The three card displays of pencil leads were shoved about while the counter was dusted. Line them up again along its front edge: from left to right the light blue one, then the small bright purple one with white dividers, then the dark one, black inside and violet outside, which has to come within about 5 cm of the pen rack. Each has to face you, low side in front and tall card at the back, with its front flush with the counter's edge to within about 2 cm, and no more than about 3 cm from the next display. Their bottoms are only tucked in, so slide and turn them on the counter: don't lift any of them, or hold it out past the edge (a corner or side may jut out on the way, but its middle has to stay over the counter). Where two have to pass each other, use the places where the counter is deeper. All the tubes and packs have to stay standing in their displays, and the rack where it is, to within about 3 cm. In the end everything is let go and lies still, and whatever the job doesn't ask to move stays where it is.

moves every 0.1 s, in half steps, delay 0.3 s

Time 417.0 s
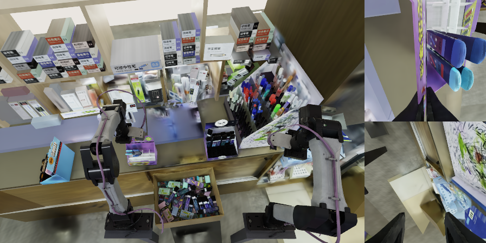C556 R599686338503598521525479595040 L425723370500600498504498400002

L516504491
L520504490500496500500
L522504489
L516504491
L516504491
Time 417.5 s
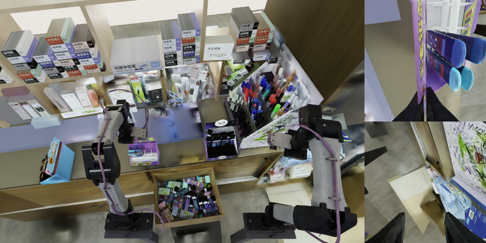C556 R599686338503598521525479595040 L428723370500600498504498400002

L516504491
L518504491
L521504492
L516504491
L516504491
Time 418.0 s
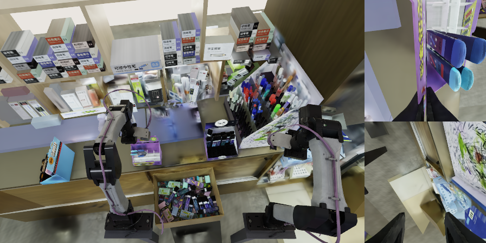C556 R599686338503598521525479595040 L431723370500600498505498400002

L516504491
L520504490
L523504490
L516504491
L516504491
